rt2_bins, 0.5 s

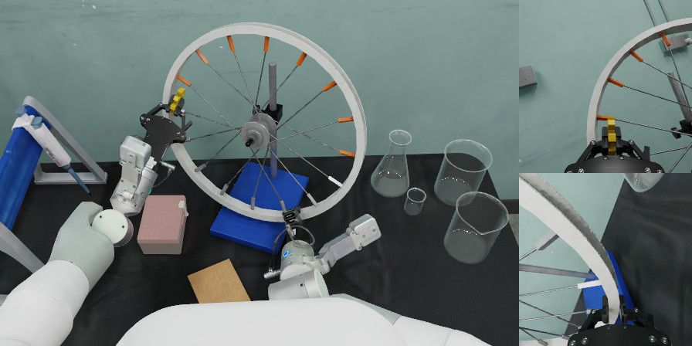R 622 -15 69, 91 -1 -41, -37 -43 -83, 14. L 723 217 272, 83 -36 42, -23 -92 -33, 9. Camera -8 4 890, 67 6 -74, 5 -100 -3

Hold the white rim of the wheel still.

0 128 128 128 128 128 128 255 128 129 128 128 128 128 255
